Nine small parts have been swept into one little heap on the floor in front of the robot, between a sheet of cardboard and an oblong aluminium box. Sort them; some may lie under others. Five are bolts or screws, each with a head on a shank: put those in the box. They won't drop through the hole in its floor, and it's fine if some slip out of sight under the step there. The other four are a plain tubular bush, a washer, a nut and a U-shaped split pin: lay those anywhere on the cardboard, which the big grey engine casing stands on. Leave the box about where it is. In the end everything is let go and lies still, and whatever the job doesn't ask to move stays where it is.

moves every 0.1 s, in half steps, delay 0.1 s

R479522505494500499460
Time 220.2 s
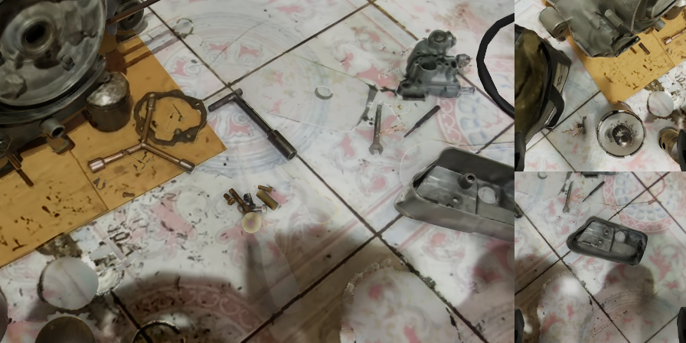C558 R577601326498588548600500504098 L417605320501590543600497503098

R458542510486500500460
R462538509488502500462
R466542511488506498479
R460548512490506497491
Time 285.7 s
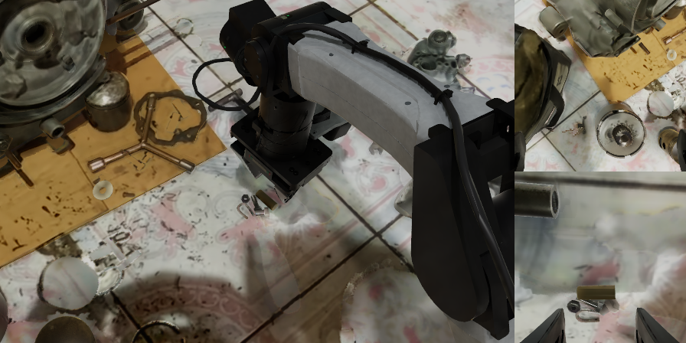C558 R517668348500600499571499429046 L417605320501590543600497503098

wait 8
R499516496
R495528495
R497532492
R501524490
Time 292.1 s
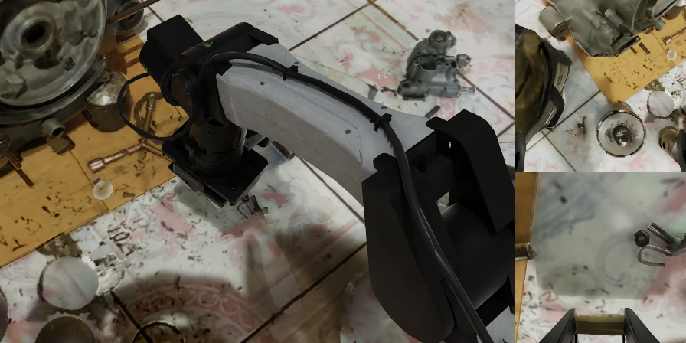C558 R496668344494600506582508443030 L417605320501590543600497503098

R415476504516474514500
R408474505516472514500
R404472506518472517500
R404472510518472517500
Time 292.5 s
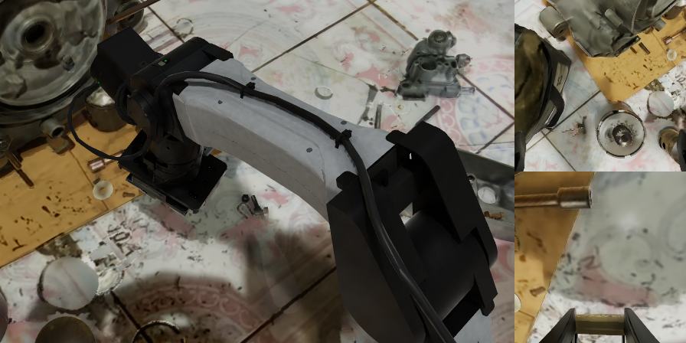C558 R483668342489599510588514454030 L417605320501590543600497503098

R402472506518470517500
R400472508520470519500
R404472506518472517500
R417482504512480514500
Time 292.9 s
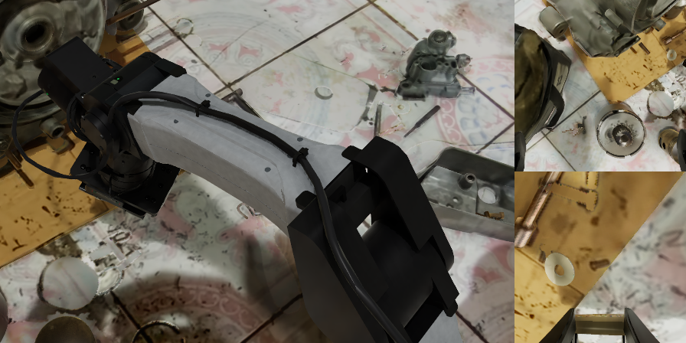C558 R469669341482597514592522468030 L417605320501590543600497503098

R430490506510488512500
R445494506507492509500
R452492509507496507500
R458484512507498509500
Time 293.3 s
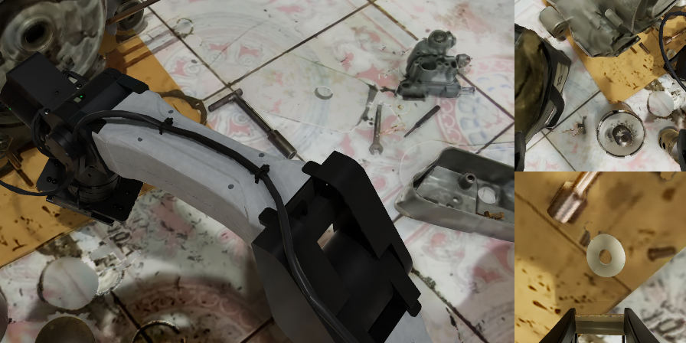C558 R460672340479597515594524475030 L417605320501590543600497503098

R464480511507498509500
R472476510507500507500
R478478511505500507500
R482484512505500507500
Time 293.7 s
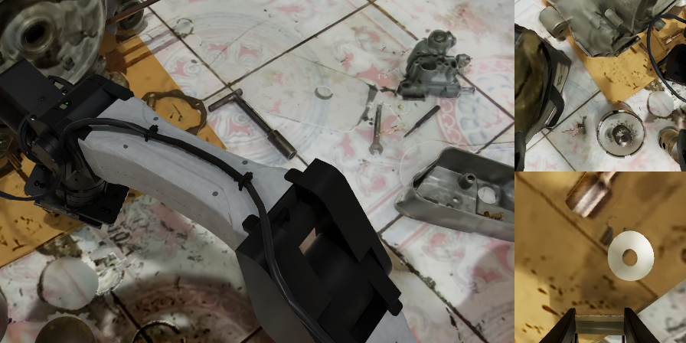C558 R457674340479597515594525476030 L417605320501590543600497503098

R484486512507500507500
R486486512507500507500
R486488512507500507500
R486490510505500507500
R488490510505500507500
R486490510505500507514
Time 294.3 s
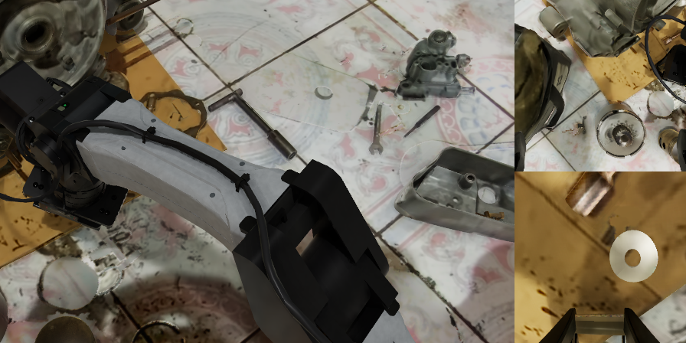C558 R456675340479597515594525476030 L417605320501590543600497503098

R486490510505500507509
R491492509505500505500
R497492508
R495492509
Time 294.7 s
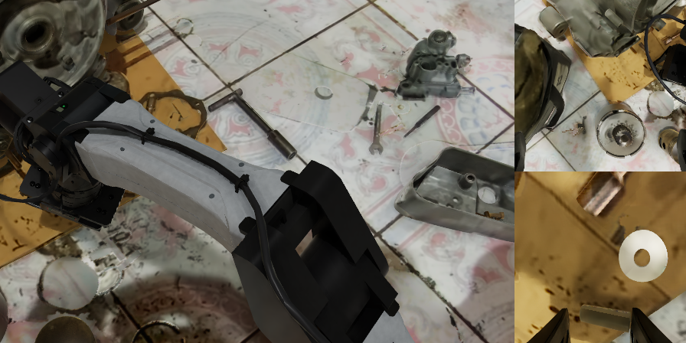C558 R455674340477596516593526476040 L417605320501590543600497503098

R495492507
R495492509
R495492509
R495492509
R495492509
R495492509
R495492507
R495492507
R495492509
R495492509
R485478518509500509500
R474464527512500514500
R490448527513484510495
R504434527513468506495
R529430520512454500494
R550426515508448497494
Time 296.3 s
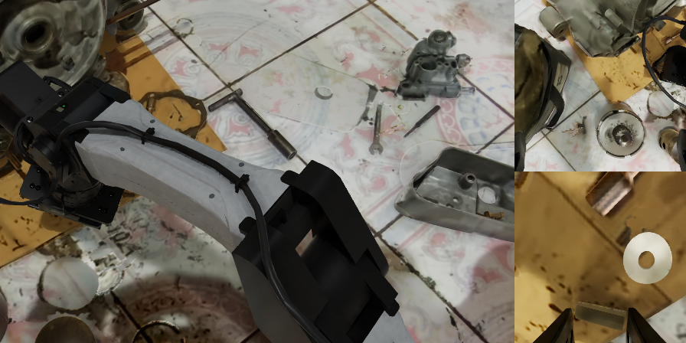C558 R456674340477596515596525484034 L417605320501590543600497503098

R568426516507446495494
R575430513507444495500
R571436512507442497500
R566438507506440499500
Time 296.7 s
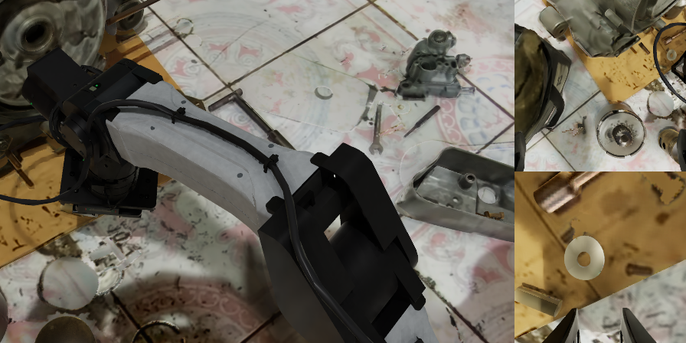C558 R468674340484598507599515507028 L417605320501590543600497503098

R561438511508438503500
R559440514510438503500
R558440516510440503500
R558442516510440503500
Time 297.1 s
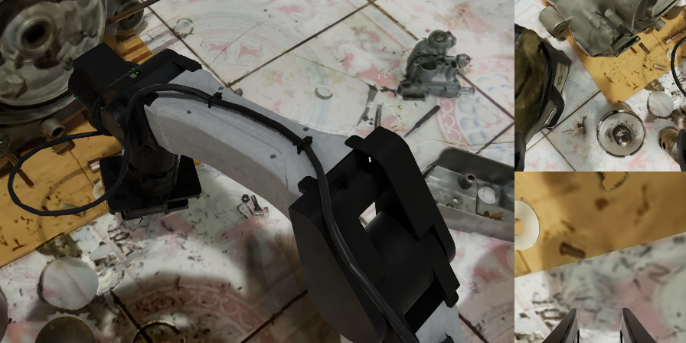C558 R480674339489599501593510534028 L417605320501590543600497503098

R558444516510440503500
R558446516510440503500
R558446516510440503500
R560448517510438503500
